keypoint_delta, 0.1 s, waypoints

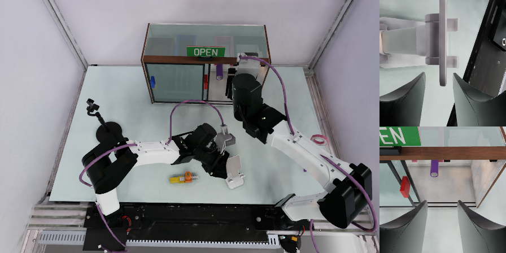R 146 631 551, 5 18 98, 100 0 -5, 36. L 107 889 323, 78 62 -10, 33 -54 -77, 34. Camera 955, -2 86 51, 100 2 0

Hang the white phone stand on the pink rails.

R498500499498499502507498500 L512496503505494499503498506
